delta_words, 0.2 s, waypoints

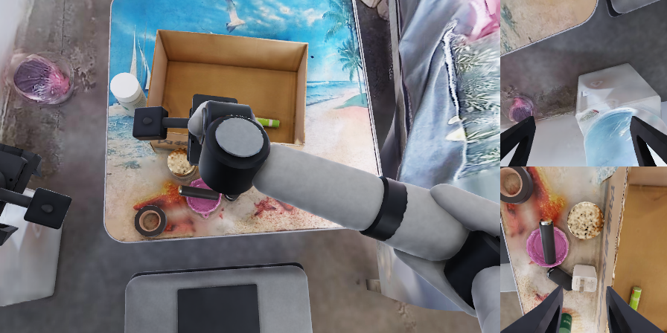R -41 585 178, -19 98 3, 2 -2 100, 35. L -307 562 84, 1 100 0, -28 0 -96, 80. Camera 737, 5 97 24, 100 -5 0

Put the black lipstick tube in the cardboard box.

R left 23 down 35 near 41 tipnear 1 tipleft 3 open 1 L right 0 tipaway 0 close 1
